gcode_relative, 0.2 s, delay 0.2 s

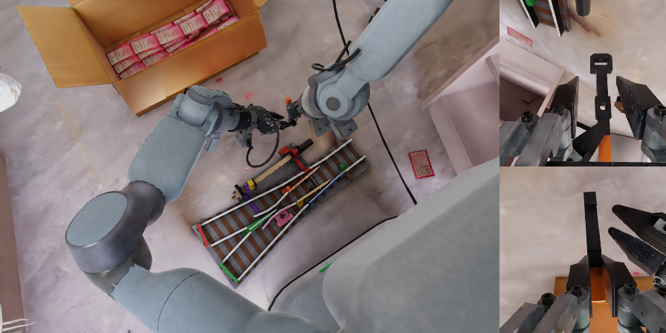R 418 -104 201, 39 2 -92, -5 100 0, 12. L 403 -78 170, -23 -73 -64, 92 5 -39, 32. Camera 151 199 1089, 21 -14 -97, -55 -84 0

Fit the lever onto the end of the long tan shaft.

T1 G91 G1 X0.1 Y0.4 Z0.2 A0.0 B0.0 C0.0 S0.0
T2 G91 G1 X0.2 Y-0.6 Z-0.4 A0.0 B0.0 C0.0 S32.1
